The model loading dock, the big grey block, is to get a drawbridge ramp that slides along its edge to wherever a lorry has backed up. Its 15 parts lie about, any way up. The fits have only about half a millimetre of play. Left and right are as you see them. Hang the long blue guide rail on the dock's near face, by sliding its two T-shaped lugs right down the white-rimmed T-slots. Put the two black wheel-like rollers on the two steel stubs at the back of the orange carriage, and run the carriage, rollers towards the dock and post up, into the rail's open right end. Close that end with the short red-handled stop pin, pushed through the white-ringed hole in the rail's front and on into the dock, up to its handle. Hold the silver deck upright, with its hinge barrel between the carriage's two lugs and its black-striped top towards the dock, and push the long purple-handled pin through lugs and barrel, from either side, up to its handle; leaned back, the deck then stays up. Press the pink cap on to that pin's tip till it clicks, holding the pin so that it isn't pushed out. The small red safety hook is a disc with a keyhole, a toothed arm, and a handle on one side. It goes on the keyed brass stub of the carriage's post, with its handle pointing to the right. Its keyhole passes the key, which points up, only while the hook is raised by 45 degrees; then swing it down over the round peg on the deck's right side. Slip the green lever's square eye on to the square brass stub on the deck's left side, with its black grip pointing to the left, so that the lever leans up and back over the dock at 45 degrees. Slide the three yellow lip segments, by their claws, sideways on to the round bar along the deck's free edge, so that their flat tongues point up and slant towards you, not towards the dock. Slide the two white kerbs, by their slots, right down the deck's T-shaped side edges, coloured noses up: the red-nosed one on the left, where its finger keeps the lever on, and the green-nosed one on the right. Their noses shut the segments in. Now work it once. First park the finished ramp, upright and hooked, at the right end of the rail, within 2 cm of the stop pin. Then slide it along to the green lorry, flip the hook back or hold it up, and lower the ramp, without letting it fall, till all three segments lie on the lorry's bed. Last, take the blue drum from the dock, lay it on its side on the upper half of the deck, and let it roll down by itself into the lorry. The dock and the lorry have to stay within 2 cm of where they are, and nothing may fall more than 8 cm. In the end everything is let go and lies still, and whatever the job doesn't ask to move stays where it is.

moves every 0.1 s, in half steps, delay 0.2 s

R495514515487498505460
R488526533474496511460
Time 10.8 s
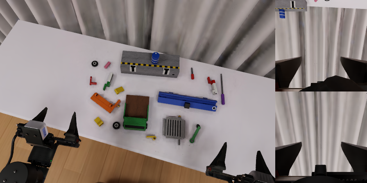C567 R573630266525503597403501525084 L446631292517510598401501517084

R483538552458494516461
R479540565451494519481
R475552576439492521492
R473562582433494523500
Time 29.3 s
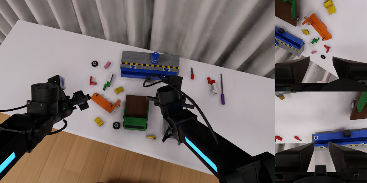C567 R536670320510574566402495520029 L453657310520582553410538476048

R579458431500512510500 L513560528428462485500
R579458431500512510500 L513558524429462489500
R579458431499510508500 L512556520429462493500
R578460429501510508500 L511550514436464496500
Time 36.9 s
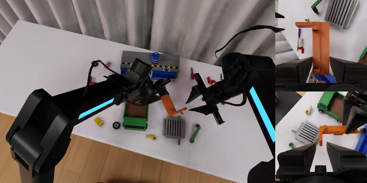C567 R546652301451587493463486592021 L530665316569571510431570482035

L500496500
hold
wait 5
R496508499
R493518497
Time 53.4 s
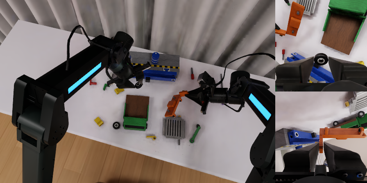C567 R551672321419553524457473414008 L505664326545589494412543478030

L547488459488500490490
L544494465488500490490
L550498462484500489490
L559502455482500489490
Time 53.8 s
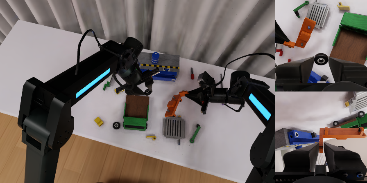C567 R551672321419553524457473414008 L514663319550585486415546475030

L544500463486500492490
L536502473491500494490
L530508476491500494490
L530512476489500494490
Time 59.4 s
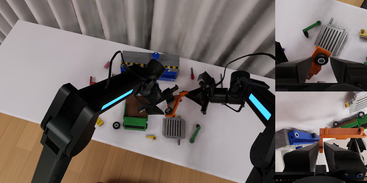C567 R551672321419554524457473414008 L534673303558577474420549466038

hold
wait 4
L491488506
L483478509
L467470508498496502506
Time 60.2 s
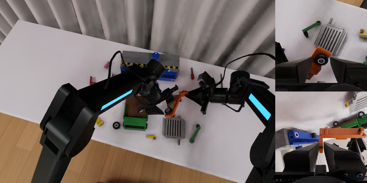C567 R551672321419553524457473414008 L533672303558578474419549467037

R502504500 L455470508497494505506
R502504500 L432472506493488507500
R502504500 L417476503492482512500
R502504500 L398478501491476516500
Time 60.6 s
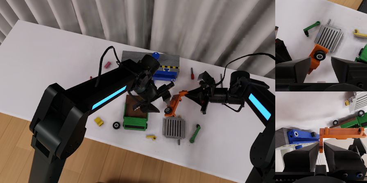C567 R550672321418552524458473414008 L528667304557578475420548465042

R502504500 L390478500489470518500
L385486495486462523500
L383494493484456525500
L384506487481446528500
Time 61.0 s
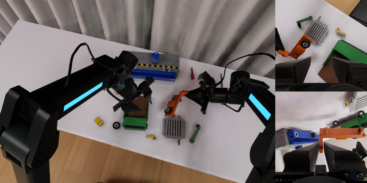C567 R550672321418553524457473414008 L509662304554582480422539450043

L387516482481438530500
L396528479482434532500
L405534481483432532500
L437552477485430529500
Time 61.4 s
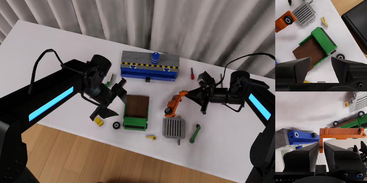C567 R551672321419553524457473414008 L487664301544589487439519423043

L463566474487430529500
L498570478492442522500
L519566484495454517500
L523560492498472509500
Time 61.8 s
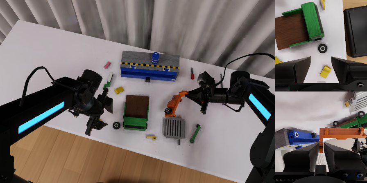C567 R551672321419553524457473414008 L476674295531595493471502404043

L516554497499484504500
L505530503500492502500
L500512502
L496504501
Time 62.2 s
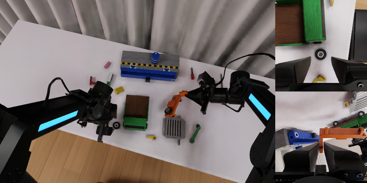C567 R551672321419553524457473414008 L480684293527596496485500401043

L496504499
L496504499
L495504497
L495504497
L498502498
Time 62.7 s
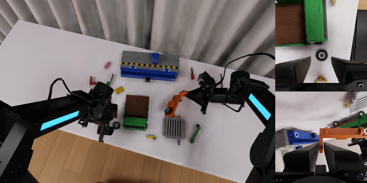C567 R551672321419553524457473414008 L480685294527596497486501401043

hold
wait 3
L502510500498502502500
L502518498
L504516497
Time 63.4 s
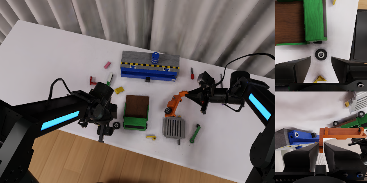C567 R551672321419553524457473414008 L480685294526596496487500401043

L504514499
L506514499
L504514499
L504512501
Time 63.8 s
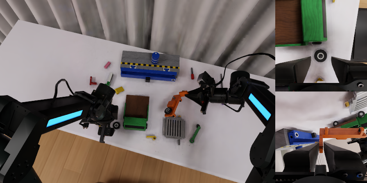C567 R551672321419553524457473414008 L480688293525597495486499401043

L504510501
L504510499
L504512499
L502508500500500500460
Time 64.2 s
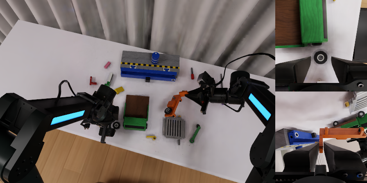C567 R551672321419553524457473414008 L481690293525597495486499401043

L502504500500500500460
L502500500502500500471
L502500500502500500471
L502500500502500500471
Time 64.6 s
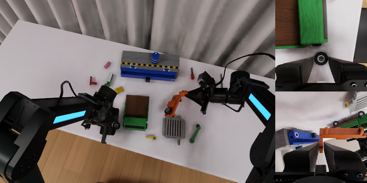C567 R551672321419553524457473414008 L481691293525597495486499401030

hold
hold
hold
hold
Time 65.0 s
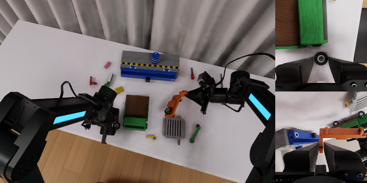C567 R551672321419553524457473414008 L481691293525597496487499401030

hold
L500484500
L500468500
L493450507
L488442514
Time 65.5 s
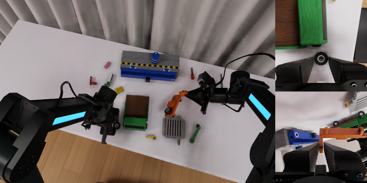C567 R551672321419553524457473414008 L481690293525597496486500401030

L482424526
L480410534
L488412537504524497490
L500424533507546495490
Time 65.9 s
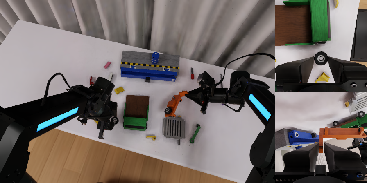C567 R551672321419553524457473414008 L480678297525597497487501401030

L506450521511568492490
L510470512514578489490
L509486504516582489490
L512484508520582486490
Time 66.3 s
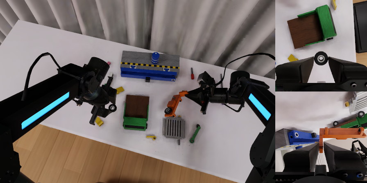C567 R551672321419553524457473414008 L480666304528596497460508409030

L514484512524582485490
L517484513524582485490
L517486513525582483490
L519488513525582483490
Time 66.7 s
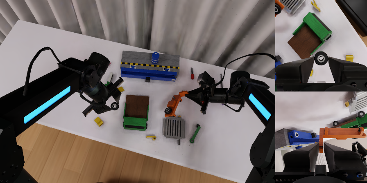C567 R551672321419553524457473414008 L482663306532595493423522440030

L521488512527582483490
L521488514529580482490
L523488514529580480490
L523488514529580480490
